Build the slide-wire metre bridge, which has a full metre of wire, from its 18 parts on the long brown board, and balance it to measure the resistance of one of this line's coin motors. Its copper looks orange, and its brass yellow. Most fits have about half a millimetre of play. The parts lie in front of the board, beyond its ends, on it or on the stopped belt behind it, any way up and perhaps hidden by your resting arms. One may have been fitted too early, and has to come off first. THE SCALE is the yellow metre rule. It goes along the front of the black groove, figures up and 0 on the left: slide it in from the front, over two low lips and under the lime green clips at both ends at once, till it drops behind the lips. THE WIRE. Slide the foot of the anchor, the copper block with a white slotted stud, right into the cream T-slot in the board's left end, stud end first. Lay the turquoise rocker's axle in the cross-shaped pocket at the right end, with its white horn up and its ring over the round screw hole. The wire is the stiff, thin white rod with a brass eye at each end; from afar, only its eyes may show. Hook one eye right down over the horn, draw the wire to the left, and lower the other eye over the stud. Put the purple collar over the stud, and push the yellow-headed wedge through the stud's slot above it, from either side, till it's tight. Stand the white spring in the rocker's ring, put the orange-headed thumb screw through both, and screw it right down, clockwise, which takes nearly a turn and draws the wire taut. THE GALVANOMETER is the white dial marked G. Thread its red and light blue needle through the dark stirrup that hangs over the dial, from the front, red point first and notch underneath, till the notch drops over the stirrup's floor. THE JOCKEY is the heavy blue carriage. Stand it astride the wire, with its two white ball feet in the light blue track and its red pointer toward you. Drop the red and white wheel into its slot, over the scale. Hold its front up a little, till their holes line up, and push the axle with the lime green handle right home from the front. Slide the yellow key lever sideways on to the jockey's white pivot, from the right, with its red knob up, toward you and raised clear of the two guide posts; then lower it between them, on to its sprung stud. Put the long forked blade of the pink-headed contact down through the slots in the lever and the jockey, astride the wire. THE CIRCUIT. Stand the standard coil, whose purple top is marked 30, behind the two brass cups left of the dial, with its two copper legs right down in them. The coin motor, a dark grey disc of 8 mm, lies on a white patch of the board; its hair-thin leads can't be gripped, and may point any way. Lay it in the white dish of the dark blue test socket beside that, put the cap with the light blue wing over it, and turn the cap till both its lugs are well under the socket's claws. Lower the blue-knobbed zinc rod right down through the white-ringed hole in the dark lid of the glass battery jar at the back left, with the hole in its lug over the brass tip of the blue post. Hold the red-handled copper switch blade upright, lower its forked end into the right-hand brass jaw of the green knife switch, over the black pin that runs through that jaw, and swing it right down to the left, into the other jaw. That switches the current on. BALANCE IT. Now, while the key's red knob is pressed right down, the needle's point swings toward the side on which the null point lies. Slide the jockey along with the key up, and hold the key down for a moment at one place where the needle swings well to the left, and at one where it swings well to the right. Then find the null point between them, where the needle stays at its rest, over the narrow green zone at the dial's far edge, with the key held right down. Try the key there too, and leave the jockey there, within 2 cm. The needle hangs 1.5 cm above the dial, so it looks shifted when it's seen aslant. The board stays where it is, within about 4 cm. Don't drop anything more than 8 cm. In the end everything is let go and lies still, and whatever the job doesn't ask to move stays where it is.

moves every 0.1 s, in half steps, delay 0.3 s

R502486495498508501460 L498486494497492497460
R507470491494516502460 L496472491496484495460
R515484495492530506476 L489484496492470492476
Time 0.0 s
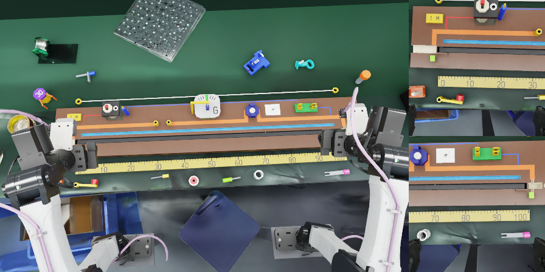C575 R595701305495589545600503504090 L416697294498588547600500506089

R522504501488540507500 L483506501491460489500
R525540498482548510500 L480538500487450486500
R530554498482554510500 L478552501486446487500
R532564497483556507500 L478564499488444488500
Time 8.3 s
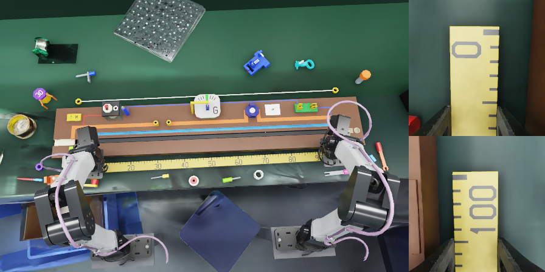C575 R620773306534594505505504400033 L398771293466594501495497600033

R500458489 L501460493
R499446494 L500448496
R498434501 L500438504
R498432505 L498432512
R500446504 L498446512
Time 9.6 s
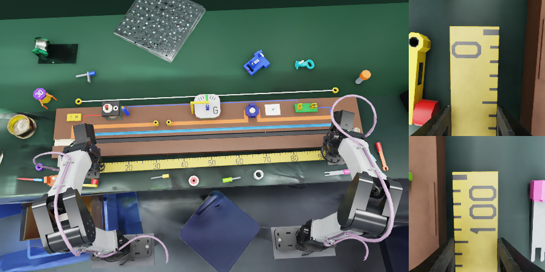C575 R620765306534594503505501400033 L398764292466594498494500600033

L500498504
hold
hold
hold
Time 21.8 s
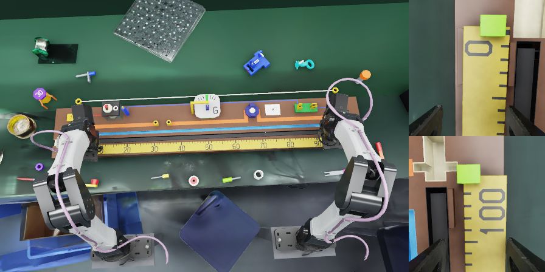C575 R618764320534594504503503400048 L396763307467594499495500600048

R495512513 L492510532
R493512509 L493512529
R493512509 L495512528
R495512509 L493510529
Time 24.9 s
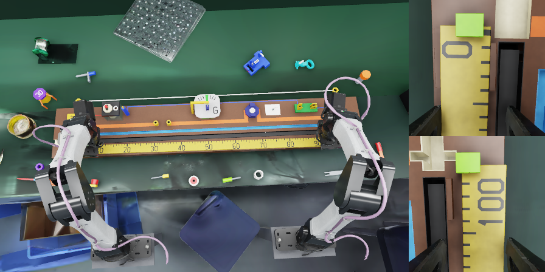C575 R616765319532595502503501400048 L395765311467594498495500600048

R512496488 L499498507
R512496488 L499498507
R512496488 L499498507
R512496486 L499498507
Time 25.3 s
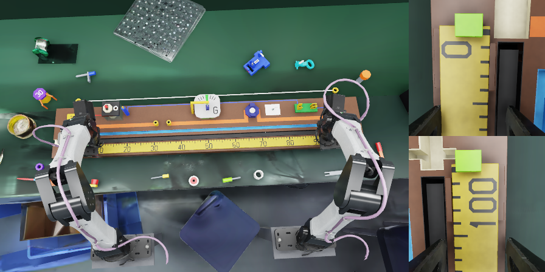C575 R616766319533594503503502400048 L395765311467594498495500600048

R512496486 L499498507
R512496486 L499498507
R512496486 L499498507
R512496486 L499498507
R512496486 L499498507
R512496486 L499498507
R512496486 L499498507
R512496486 L499498507
R512496486 L499498507
R512496486 L499498507
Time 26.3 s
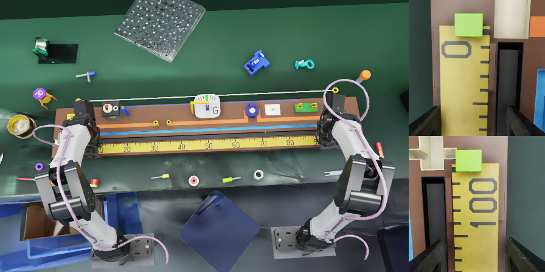C575 R616766319533594504504503400048 L395765311467594498495500600048

R512496486 L499498507
R512496486 L499498507
R512496486 L499498507
R509496496 L499498507
R508498503 L499498507
R509496505 L499498507
R507496510 L499498507
R509496516 L499498507
R509494520 L499498507
R510494522 L499498507
R508494523 L499498507
R507494517 L499498507
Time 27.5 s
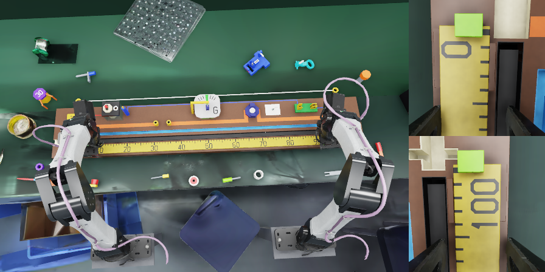C575 R616766320533595502504501400048 L395765311467594498495500600048

R506494515 L499498507
R506494515 L499498507
R506494515 L499498507
R506494515 L499498507
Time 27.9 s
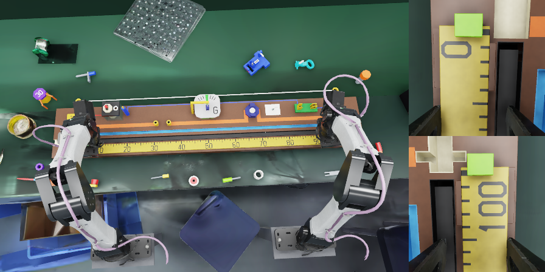C575 R617766321533595501504499400048 L395765311467594498495500600048

R506494515 L499498507
R506494515 L499498507
R506494515506500498500 L499498507
R506494515506500498500 L499498507
R506494515506500498500 L499498507
R506494515507500497500 L499498507
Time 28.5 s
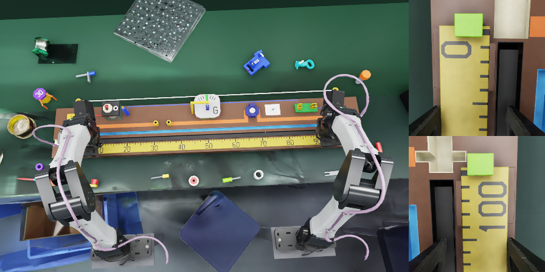C575 R617766321533595500504499400048 L395765311467594498495500600048

R506494515507500497500 L499498507
R506494513507500497500 L499498507
R506494513507500497500 L499498507
R506494513506500498500 L499498507
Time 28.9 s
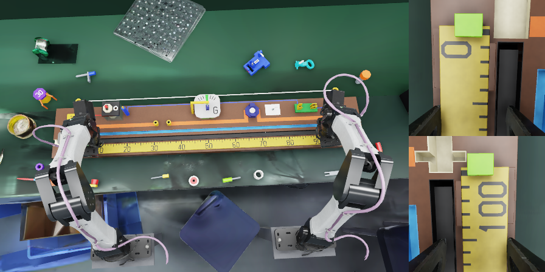C575 R617766321533595500504498400048 L395765311467594498495500600048

R507494506506500498500 L497498499
R510492498506500498500 L497496493
R507484497506500498500 L498488490
R505476496506500498500 L499480487
R506456498506500498500 L498460490
R504436500506500498500 L499440492
R504436498506500498500 L497440493
R504438498506500498500 L498442490
R504446498507500497500 L498452490
R502454499506498498500 L498458490
R501456493 L506474463488500497500
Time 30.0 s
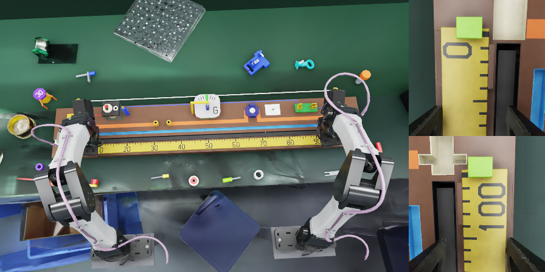C575 R617764321533594499503498400048 L395763311467594498495500600048

R495470467492498501500 L515502424471500493500
R494484455484500503500 L519514413463500490500
R493498453480500504500 L518516416464500492500
R493508453480500504500 L517514423466500491500
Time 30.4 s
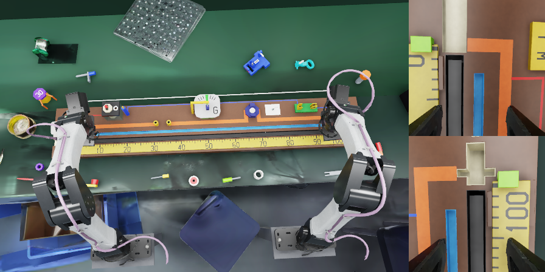C575 R619759328535593510503509400048 L393755321462592514495483598048

R494510461482500503500 L515514435471500493500
R494508472486500504500 L514510446475500493500
R496506480490500502500 L510506458481500495500
R497506488 L508504468485500496500
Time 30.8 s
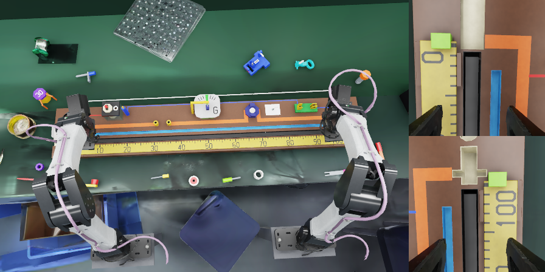C575 R618757325535593508503507400048 L394756317464593509495489599048

R499504494 L506502478490500498500
R499504498 L503500488
R500504500 L502500495
R500504500
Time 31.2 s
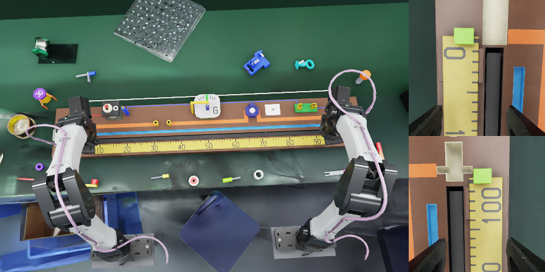C575 R618757322534594503503502400048 L395757312466594502495496600048

hold
hold
hold
hold
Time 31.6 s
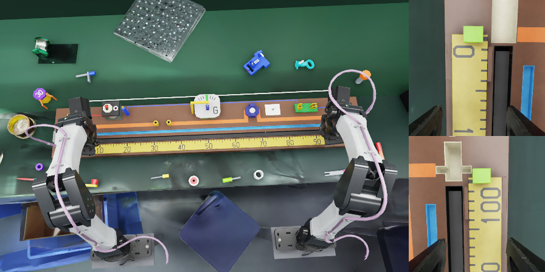C575 R618758322534594503503502400048 L395757311466594500495499600048

hold
L498472494499506498482
L498444486498512494482
L490438482493526490491
L482442484492534486500
L473464483488544483500
L473482477486550482500
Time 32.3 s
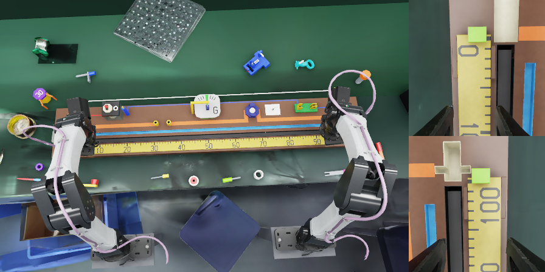C575 R618758322534594503503502400048 L395754309467594500499500600031

L472488475488554481500
L473486477492556482500
L471488478495556485500
L472492475497558484500
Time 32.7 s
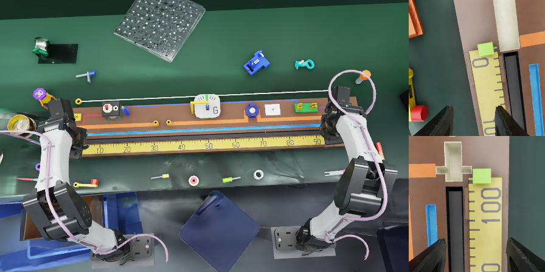C575 R618758322534594503503502400048 L390748305474597500516504599031

L473498472498558486500
L472500471498560486500
L471500473502560488500
L470500476504562489500
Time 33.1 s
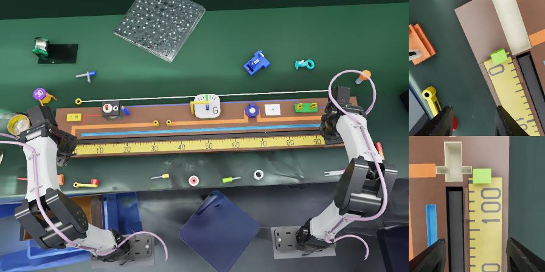C575 R618758322534594503503502400048 L385746301480598502537505593031

L468500477507562491500
L466500477510562493500
L465500480513562494500
L465500480514562496500
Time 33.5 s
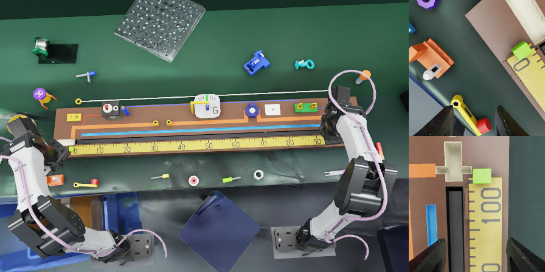C575 R618758322534594503503502400048 L379746293489599505562503579031

L462500484515562500500
L463502485516562502500
L462504484519562503500
L462504482519562505500
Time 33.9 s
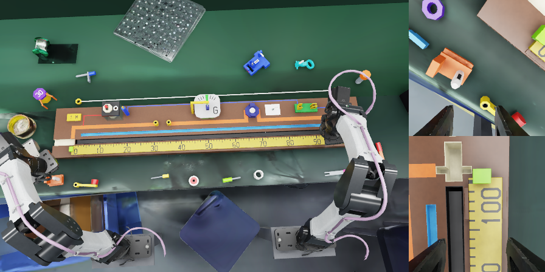C575 R618758322534594503503502400048 L372746287494599509580499561031

L462512484521558508500
L466516491521554508500
L471516499519546509500
L477518512517534508500
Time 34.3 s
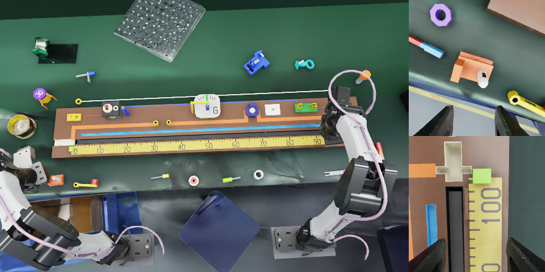C575 R618758322534594503503502400048 L366748280497599515592497539031

L485522520513524505500
L492526521512516502500
L491526519511510500500
L492530517510508498500
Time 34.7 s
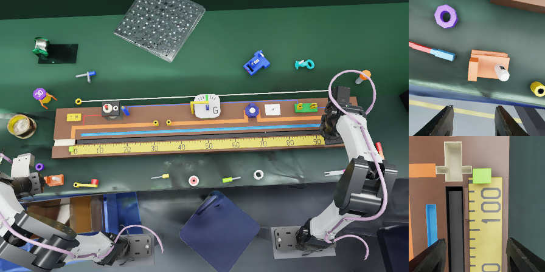C575 R618758322534594503503502400048 L363750277497598520598498520031

L491532515507506497500
L493536514507506497500
L495532513507504497500
L495526513507502495500
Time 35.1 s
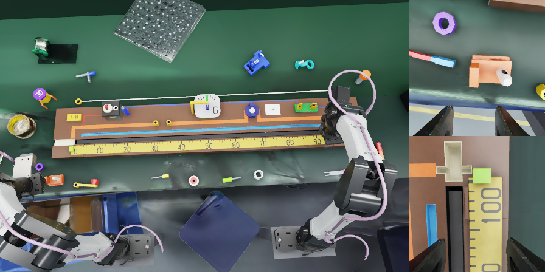C575 R618758322534594503503502400048 L362752278496597522599500515031

L495518513507502495500
L496516515507502495500
L496514515507502495500
L496514515507500497500
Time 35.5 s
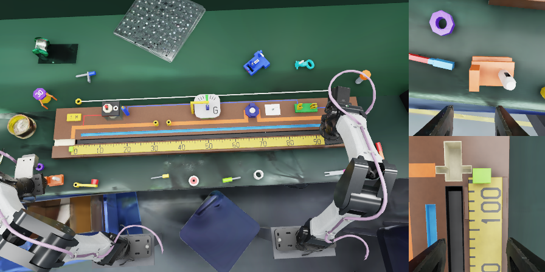C575 R618758322534594503503502400048 L362754278496597523599500514031

L495512513506500498500
L495504509
L498502505
hold
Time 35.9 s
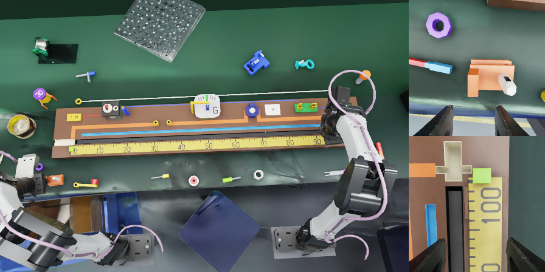C575 R618758322534594503503502400048 L362756279498597524599499513031

hold
hold
hold
L500520504
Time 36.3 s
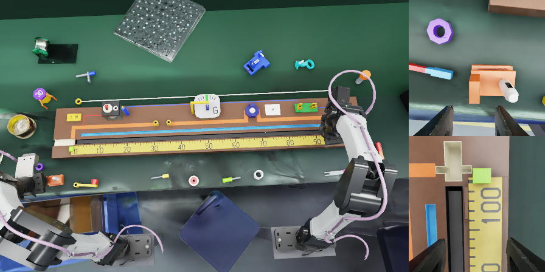C575 R618758322534594503503502400048 L361756280498597526599499513031

L498540510
L497558514
L499564513
L500542511
L500518511
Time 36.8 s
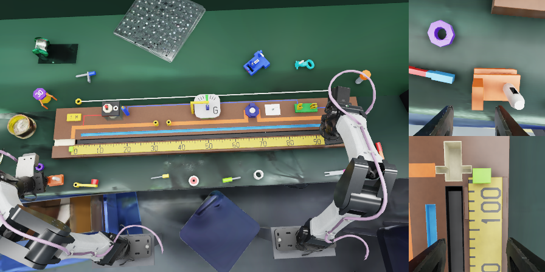C575 R618758322534594503503502400048 L361759280498597526599499513031

L499504507
L502502506
L505502502
L507502501
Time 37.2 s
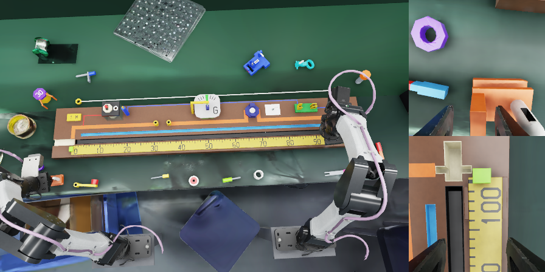C575 R618758322534594503503502400048 L360766281499597525599498514031

L506502499
L506502498
hold
hold
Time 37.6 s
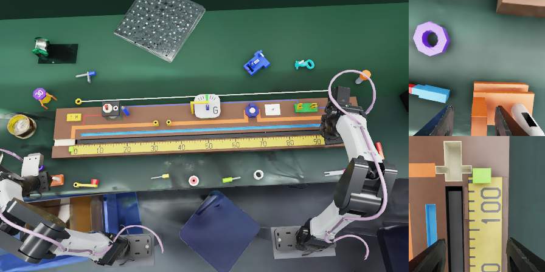C575 R618758322534594503503502400048 L360766282498597526599498514031

hold
L497496499
L497496499
L497496499498500501469
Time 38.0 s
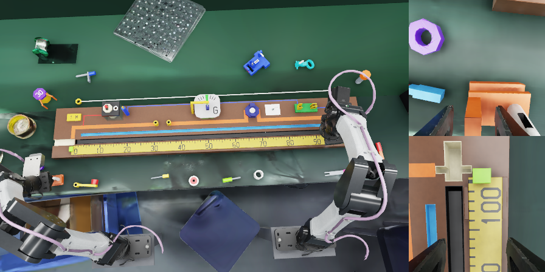C575 R618758322534594503503502400048 L361766282499597526599498514031

L497496499498500501469
L498496501500500500488
L498496501500500500492
L498496501500500500492
L498496501500500500492
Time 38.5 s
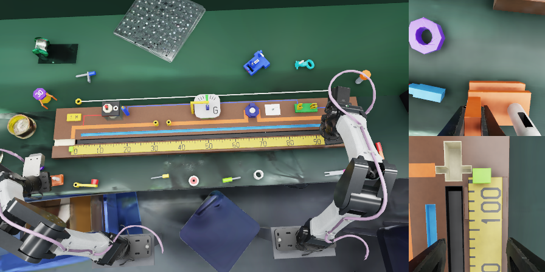C575 R618758322534594503503502400048 L361766282498597525599498514010

L498466501
L498436501
L496438502
L497450503
L501474502
L504490498
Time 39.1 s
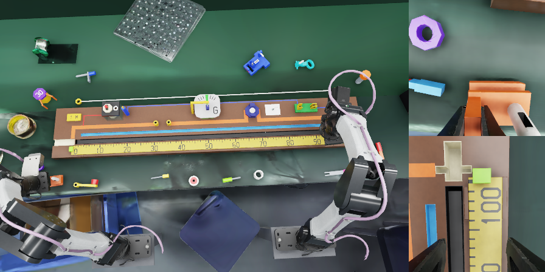C575 R618758322534594503503502400048 L361763281500597524599497514010

L499492503
L497490503
L495490504
L495490504
